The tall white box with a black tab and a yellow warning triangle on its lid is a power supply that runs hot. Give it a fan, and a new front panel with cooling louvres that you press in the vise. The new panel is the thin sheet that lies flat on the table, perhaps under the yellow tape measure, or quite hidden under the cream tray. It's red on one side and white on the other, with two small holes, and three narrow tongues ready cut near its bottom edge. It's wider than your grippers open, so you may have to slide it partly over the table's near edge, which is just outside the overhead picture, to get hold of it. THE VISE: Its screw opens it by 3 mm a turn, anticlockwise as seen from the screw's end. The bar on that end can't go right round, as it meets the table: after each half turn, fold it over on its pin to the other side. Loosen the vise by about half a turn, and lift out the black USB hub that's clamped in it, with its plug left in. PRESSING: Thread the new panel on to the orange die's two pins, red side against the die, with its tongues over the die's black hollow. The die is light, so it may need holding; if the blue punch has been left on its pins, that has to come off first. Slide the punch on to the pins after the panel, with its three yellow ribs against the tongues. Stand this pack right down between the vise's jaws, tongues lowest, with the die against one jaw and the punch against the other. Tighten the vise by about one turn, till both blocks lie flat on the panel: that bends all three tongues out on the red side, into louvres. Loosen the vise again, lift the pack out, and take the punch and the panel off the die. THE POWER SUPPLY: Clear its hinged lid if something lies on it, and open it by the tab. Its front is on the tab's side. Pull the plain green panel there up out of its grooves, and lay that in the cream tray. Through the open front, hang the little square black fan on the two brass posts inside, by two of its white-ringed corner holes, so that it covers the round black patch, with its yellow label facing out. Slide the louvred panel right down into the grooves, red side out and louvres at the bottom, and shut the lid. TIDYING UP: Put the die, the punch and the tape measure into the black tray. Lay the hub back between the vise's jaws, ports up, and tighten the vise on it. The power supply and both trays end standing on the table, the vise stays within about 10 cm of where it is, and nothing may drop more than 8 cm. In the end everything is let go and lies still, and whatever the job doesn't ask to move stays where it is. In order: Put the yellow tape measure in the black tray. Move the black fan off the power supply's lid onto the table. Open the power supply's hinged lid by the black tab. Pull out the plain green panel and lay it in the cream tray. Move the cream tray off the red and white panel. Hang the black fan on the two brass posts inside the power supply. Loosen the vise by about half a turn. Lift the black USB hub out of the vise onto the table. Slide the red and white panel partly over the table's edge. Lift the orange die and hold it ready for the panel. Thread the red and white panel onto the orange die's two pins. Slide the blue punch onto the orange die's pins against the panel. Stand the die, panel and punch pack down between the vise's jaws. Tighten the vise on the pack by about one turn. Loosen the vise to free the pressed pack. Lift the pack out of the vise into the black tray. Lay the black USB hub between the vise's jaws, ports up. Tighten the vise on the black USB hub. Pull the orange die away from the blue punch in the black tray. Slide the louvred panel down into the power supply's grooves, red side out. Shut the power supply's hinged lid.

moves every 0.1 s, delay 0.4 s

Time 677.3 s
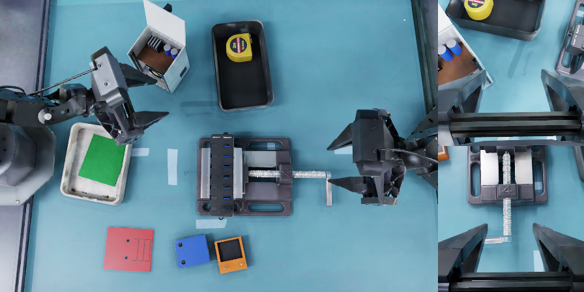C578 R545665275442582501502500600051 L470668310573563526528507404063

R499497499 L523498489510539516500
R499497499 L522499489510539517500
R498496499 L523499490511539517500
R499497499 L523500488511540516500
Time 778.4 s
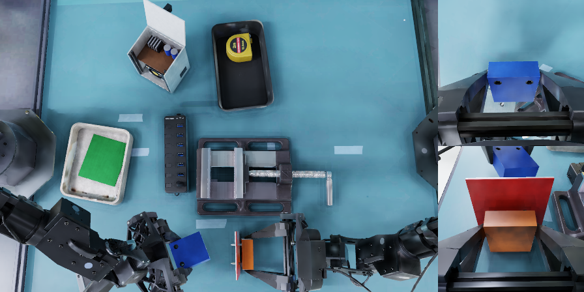C578 R508685236408538500499499600054 L476684234538592495459522588054

L503490497467467498490
L504491498468467498490
L505491499468467498490
L505491499468467498490
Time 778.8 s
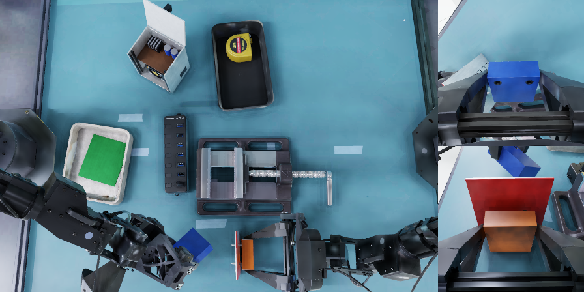C578 R508685236408538500499499600054 L479681233545586478430550552054

L506490500468467498490
L505491499469467498490
L504493498469467498490
L503496497469467497490
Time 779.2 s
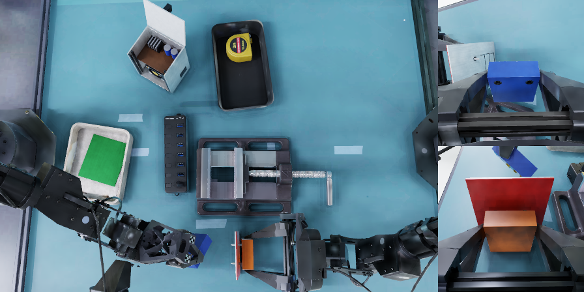C578 R508685236408538500499499600054 L482679232557575468420560498054

L503498498470467497490
L504499499470467495490
L504500499471468494490
L505500500472468492490
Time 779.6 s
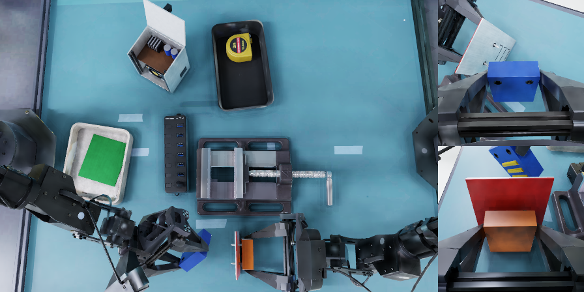C578 R508685236408538500499499600054 L486676233573562469434550444054

L506501501473468491490
L513506499479475492490
L519511497486483493490
L516511497494492495490
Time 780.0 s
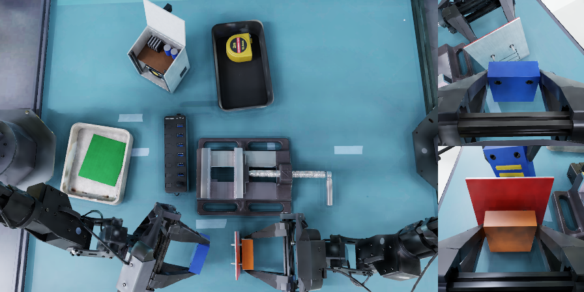C578 R508685236408538500499499600054 L489675235586548483468524408054

L510507497498497497490
L507503498
L508502498
L506500499
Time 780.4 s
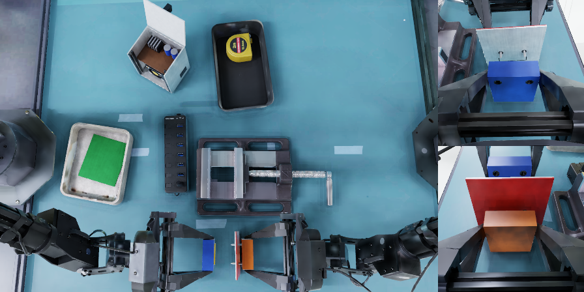C578 R508685236408538500499499600054 L493679236592540499497503400054

L503497498
L502495497
L501494497
L501494498
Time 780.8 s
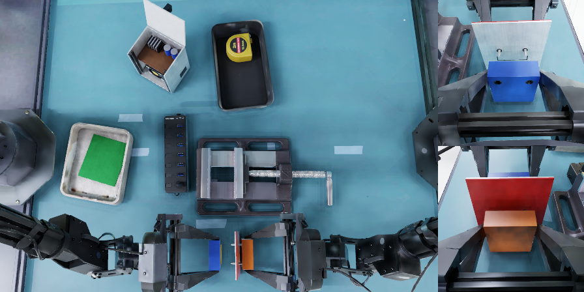C578 R508685236408538500499499600054 L496683236592539500499502400054

L501494498
L501494497
L501494498
L501494497
L501494498
L500495498
L501495498
L501494498
L501494499
L501494498
L500495499
L500494498
L501494498
L500495498
L501494498
L501494498
L501494498
L500496498
L501494498
L500495498
L503497499
L506498499
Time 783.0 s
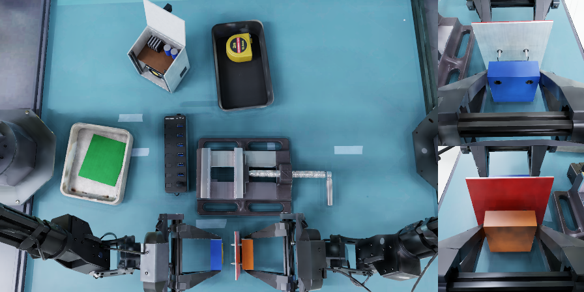C578 R508685236408538500499499600054 L496683236592539500499502400054

L505499499
L505500500
L506500499
L505500499
L503497499
L502497499
L501497498
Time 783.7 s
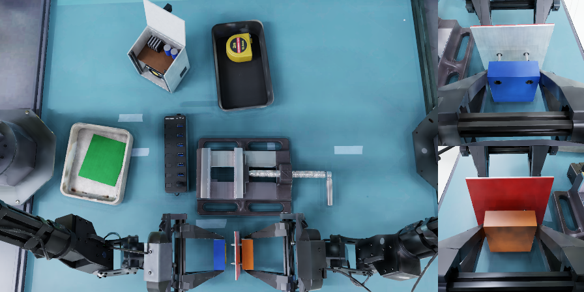C578 R508685236408538500499499600054 L498683236592538500499502400054

L501497498
L500497499
L500497499
L500498499
L500498499
L500498499
L500498499
L500498499
hold
L500498499
L500497499
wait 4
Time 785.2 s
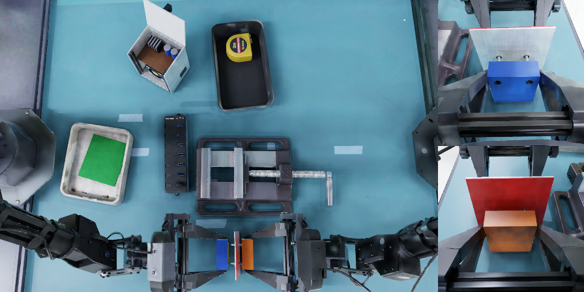C578 R508685236408538500499499600054 L499683236593538500499502400054

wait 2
L501499500
L502499499
L506499500
L509499500
L508501501
L508503501
L509504502
L511503502
L513503503
R499499501 L500500500500500500490
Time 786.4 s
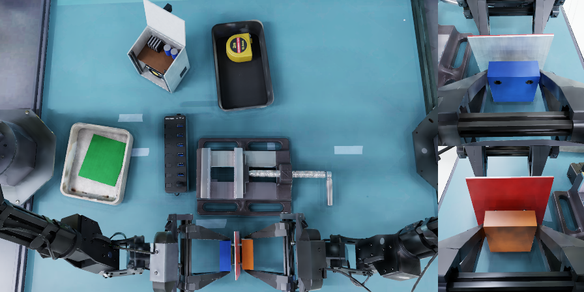C578 R508685236408538500500499600054 L500682236593537499499501400054

R498498502 L500500500
R498499502
R498499502
R498498502 L498500500
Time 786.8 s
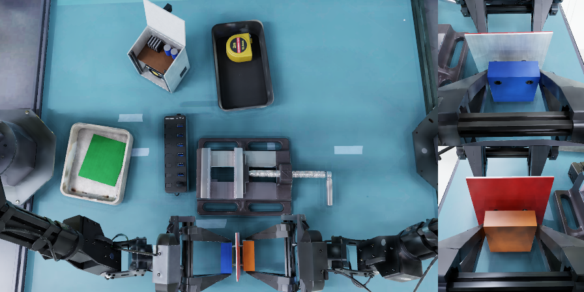C578 R509685235408538500499499600054 L501683235592538498498501400054

R498499502 L496499501
R498499502 L496499503
R498499502 L496500504
R498499502 L497499503
R498499502 L498499503
R498499502 L499499502
R498498502 L499498503
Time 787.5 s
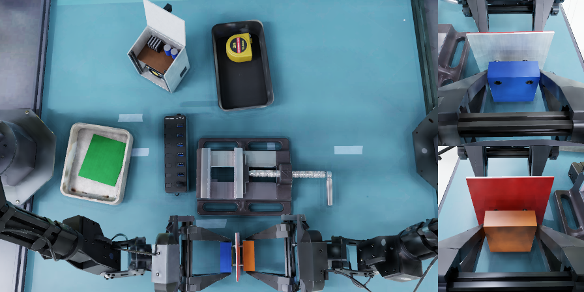C578 R509685235408538500499499600054 L501683235593538499498501400054

R498499502 L499499502
R498499502 L499499502
R498499502 L499499502
R498499502 L499498503
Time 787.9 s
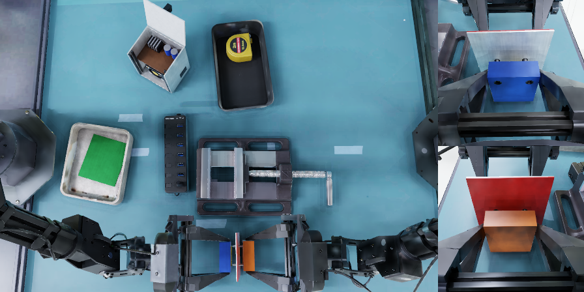C578 R509685235408538500499499600054 L500683235593538498498501400054

R498499502 L499499502
R498499502 L499499502
R498499503 L499500502
R498499502 L499499502
R498499502 L499499502
R498499503 L499499502
R498499502 L499499502
R498499502 L499499502
R498499502 L499499502
R497498502 L499500502
R498499502 L499500503
R498499502 L499500502
R498499502 L500499503
R498499502 L499499502
R498500503 L499500502
R498499502 L499500502
R498499502 L499499502
R498499502 L499500502
R498499502 L499501502
R498499502 L502501502
R498499502 L505502502
R498499502 L506502503
R498499502 L508502501
R498499502 L509503501
R498499502 L509503501
R498498502 L512502502
R498499503 L513500501
R498499502 L512500501
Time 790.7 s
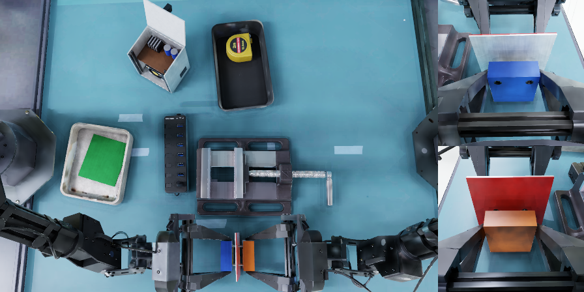C578 R509685235408538500499499600054 L501683235593538498498500400054

R498499502 L508500501
R498499502 L506500501
R498498502 L505500501
R498499502 L505499500
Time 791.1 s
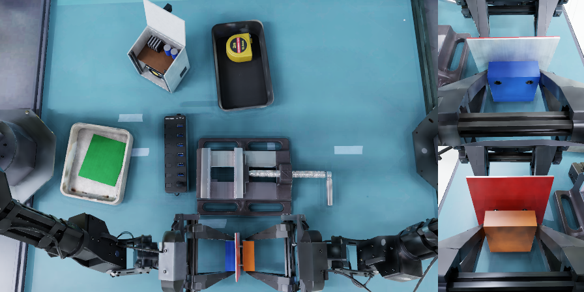C578 R509685235408538499499499600054 L503684235592538498498500400054

R498499502 L505500501
R498499502 L504500501
R498500503 L504500501
R498499501 L505500501
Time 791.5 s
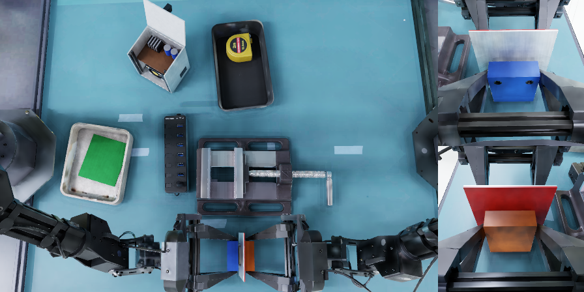C578 R509685235408538499499499600054 L504683236592538498498500400054

R498500503 L505499501
R498499502 L504500501
R498499502 L505500501
R498500503 L505499501
R498499502 L505500501
R498499502 L504500500
R498499502 L504500500
R498498502 L503500501
R498499502 L503500500
R498499502 L503500501
R498500503 L503500501
R498499502 L503500500
R498499502 L503500500
R498499502 L503500500
R498499502 L502500501
R498499502 L502499501
R498499502 L502500501
R498499502 L502500501
R498499502500501500518 L502500501501500500517
R498498502500501500518 L502500500500500500517
R498498502500500501513 L501501501500500500513
R497495500 L499502500
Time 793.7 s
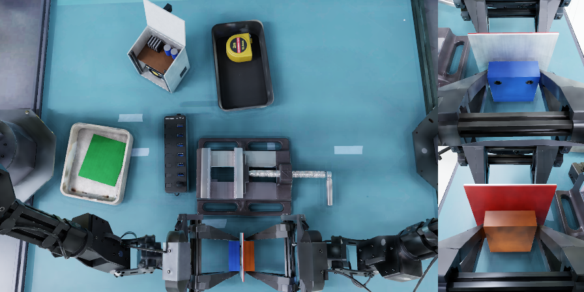C578 R509685235408538499499499600054 L505683235592538498498500400054

R497495500 L499502501
R498494500 L499502501
R498495500 L499503501
R505492500 L492500501
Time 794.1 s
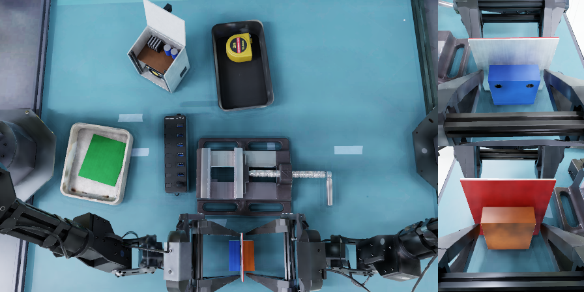C578 R509686236408540500499498600069 L505683236593537498498501400069

R513488500 L484497501
R518484499 L477494500
R519479495498500503500 L474491498
R526479501498489493500 L480495497
R534482510500479481500 L488498498
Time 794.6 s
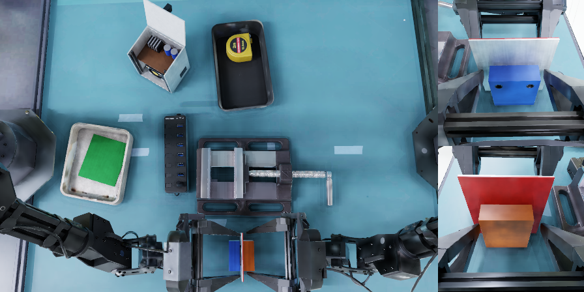C578 R510687237409541501499497600070 L505683236593537499498501400069

R532484516504474476500 L490495500487500508500
R527489518507472475500 L490488499472500514500
R525492515513470475500 L493485501463497520500
R524494515518469476500 L496487503462496523500
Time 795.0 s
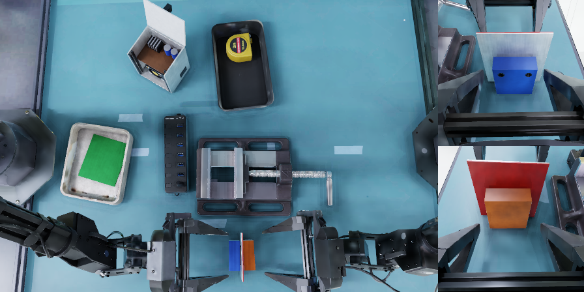C578 R519684237412548493491497600070 L500680236593537499499500400069

R520491512522469478500 L497490501464494528500
R517489512526469480500 L498489499466493530500
R513489513530470482463 L500487497469490533500
R511490513531471483463 L502487497472488535500
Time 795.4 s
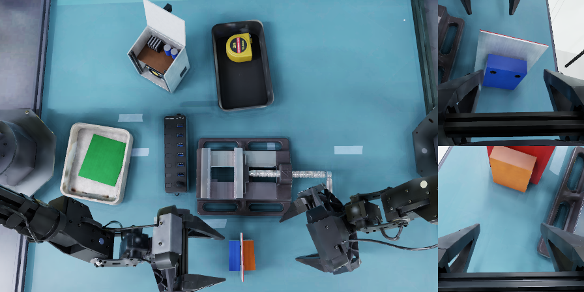C578 R530683243440576474456496590070 L498676235586549486505465406069

R511491512533472483476 L503487500481486537500
R512493510535473483494 L504487500487484539500
R512493510537474484500 L506493500495481540500
R512494509537475485500 L507497501501478540500
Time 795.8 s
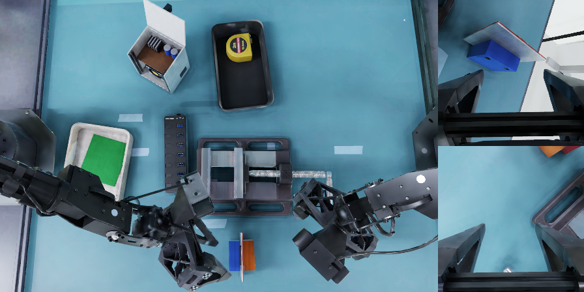C578 R538683248473595486424489564048 L498674236566569470536436432069

R512494510539478485500 L509499502509474537500
R512494510540479486500 L511500502514472534500
R511502509533484488500 L513503501518471527500
R509509508526488491500 L513505497520471522500
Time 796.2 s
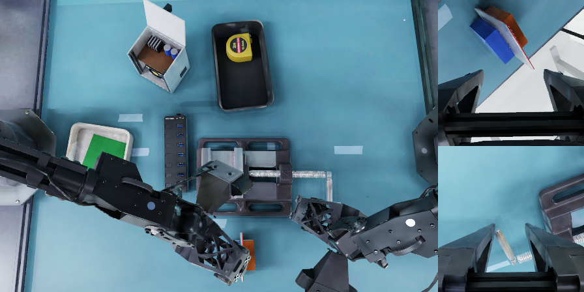C578 R544682253496597523405489530033 L500670236536588469577453457069

R503506504514493496500 L506503496513483513500
R499501500506496499500 L499502496506494506500
R497497497 L497499497502499502500
R497497497 L497499497
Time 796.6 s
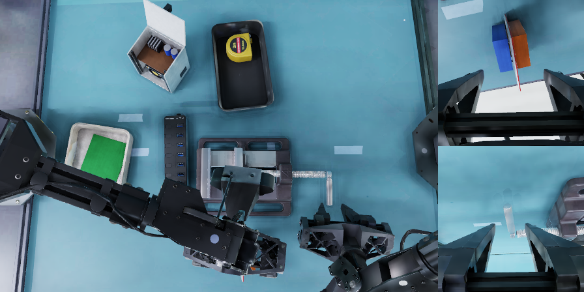C578 R550684258503578562400500505033 L505670238508599493599491489069

R497496496 L496499497
R497496496 L496500497
R498496496 L496500497
R498496496 L496500497
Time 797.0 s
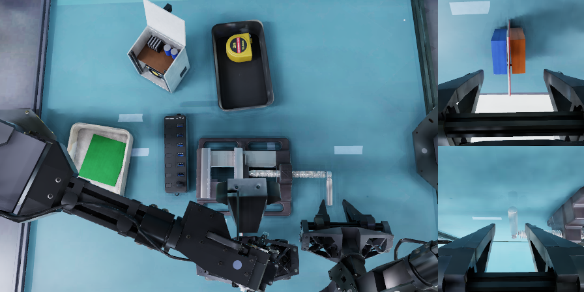C578 R551686259503572569400504501033 L507671238502600501600498499069

R497496496 L496500497
R497497496 L496501497
R497497497 L496501497
R497496496 L497501497
R498497496 L497499497
R497497496 L497500498
R497496496 L497499498
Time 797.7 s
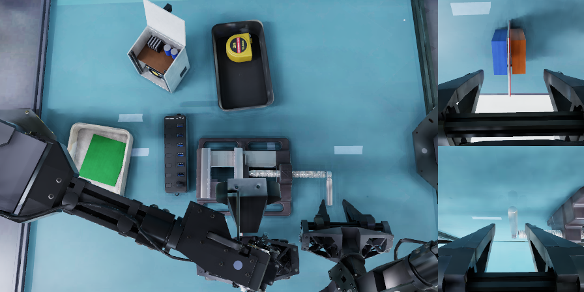C578 R551686259503572569400504501033 L506671238501600502600499499069

R498496496 L497499497
R497497496 L497500497
R497497496 L497499498
R497497496 L497499497
R497497496 L497499498
R497496496 L497500498
R498497496 L497499497
R499497497 L497499498
R499497498 L497499497
R499498498 L497499498
R499498499 L497499497
R499498499 L497510496
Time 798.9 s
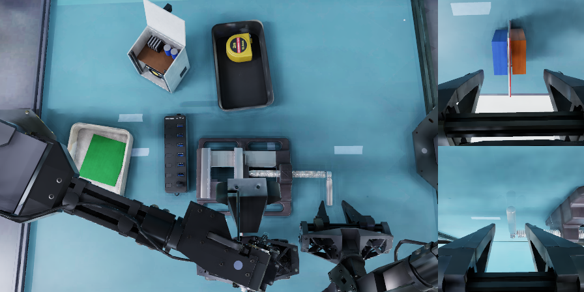C578 R551686259503572569400503501033 L506671238501600502600499499069

R499498499 L496522497
R499498499 L495532497
R499498499 L493535497
R499498498 L493526498
R500498499 L493522498
L494521498
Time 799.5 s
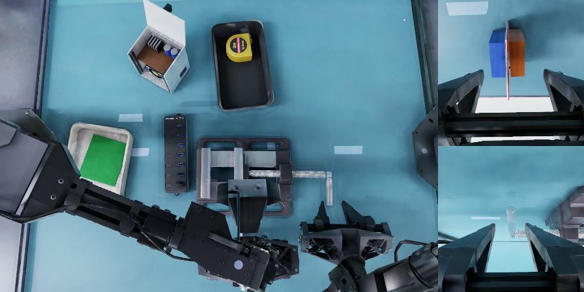C578 R551686258503572569400503500033 L507674238502600501600498499069

L494520498
L493519498
L493515498
L493511498
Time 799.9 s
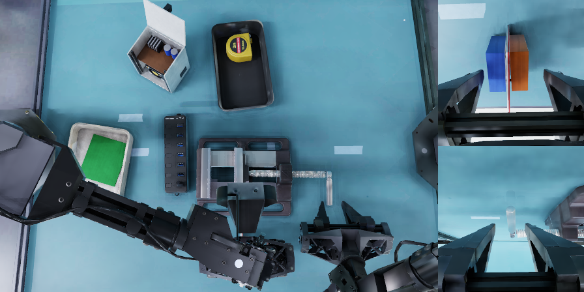C578 R551685258502572569400503500033 L507682238502600501600498499069

L493510498
L494511498
L494512499
L493512498
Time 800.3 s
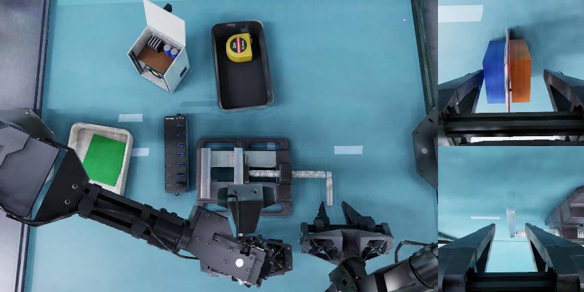C578 R551685258502572569400503500033 L507687238502600501600498499069

L493510498
L493508498
L493505498
L492504498
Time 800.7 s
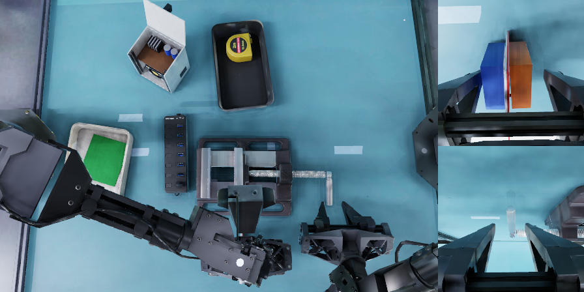C578 R551685258502572569400503500033 L507690237502600501600498499069

L493504499
L493503499
L494503498
L494503499
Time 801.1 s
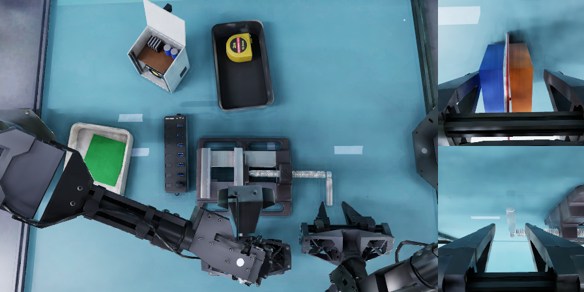C578 R551685258502572569400503500033 L507691237502600501600498499069

L494503499
L494503498
L494503498
L493503498
L494503499
L494503499
L494503498
L494503498
L493503498
L494503499
L494503498
L494503498
L494503498
L494503498
L494503498
L494503498
L494503499
L495503499
L495503499
L495502499
L495502499500501502460
L495502499500501502460
L495502499500501502460
L496502499500500502460
L496502500501500501460
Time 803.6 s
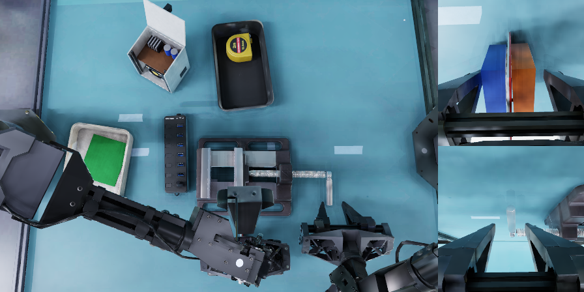C578 R551685258502572569400503500033 L506691237502600502600498499063

L496502499500500501460
L496502499
L495502500
L496502500
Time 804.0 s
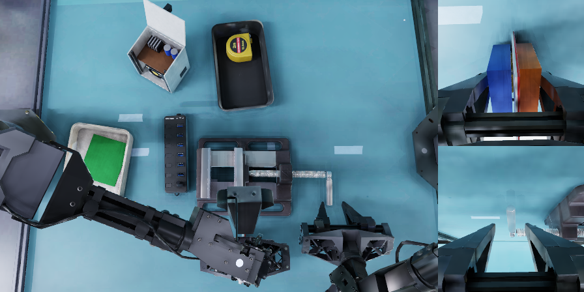C578 R551685258502572569400503500033 L506691237501600501600499499047

L495502499
L495502499
L495502499
L495502499
L496502500
L495502499
L495493499
L495484499
L496476499
L499467498
L498449514499501496490
L496432530499501492490
L491440554499500489490
L487459574499499488490
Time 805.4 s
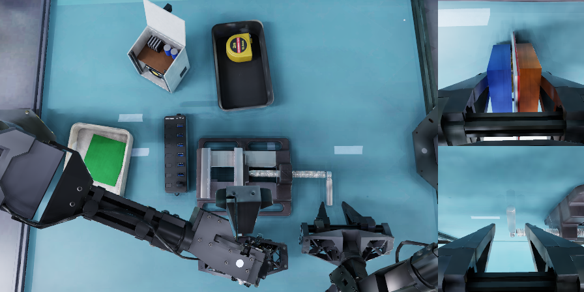C578 R551685258502572569400503500033 L504690238498600503600502499047

L485478581499498488490
L483487580499498489490
L485498561500499492490
L488506543500500494490
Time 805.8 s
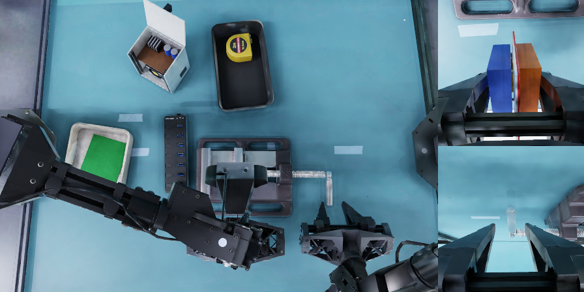C578 R551685258502572569400503500033 L502674248505600502600495497047

L492505521499501497490
L495499507
L497495501
L498494500
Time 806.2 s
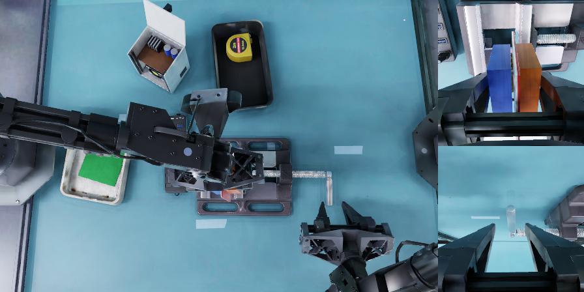C578 R551685258502572569400503500033 L498672274516599502599484499047

L499495500
L499495500
L499495501
L499496502
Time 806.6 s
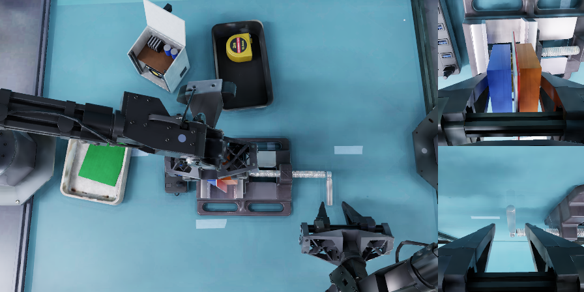C578 R551685258502572569400503500033 L497674277517598501598483499047

L499497501
L499497502
L499497501
L499497501
L499498501
L499498501
L499498501
L499499502
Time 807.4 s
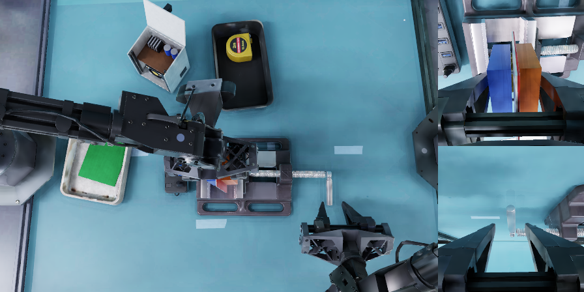C578 R551685258502572569400503500033 L497673277518598501598482498047

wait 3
L498503501
L497506501
L497509500
L498510500
L499512500
L499513500
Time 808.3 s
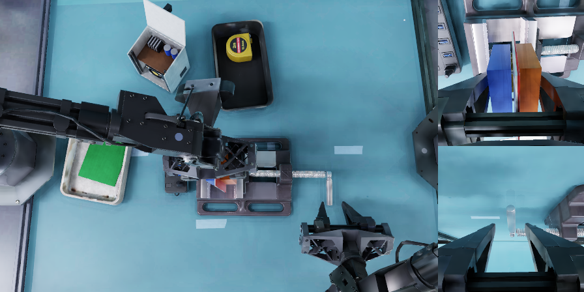C578 R551685258502572569400503500033 L496673277518598500598482498047

L500510500
L499509500
L496508500
L493507500
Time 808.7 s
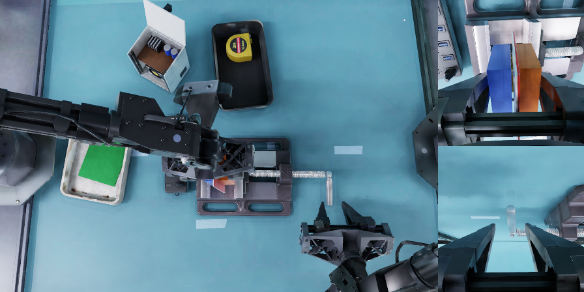C578 R551685258502572569400503500033 L496676277519598500598481498047

L491506500
L490504500
L491503500
L492504500
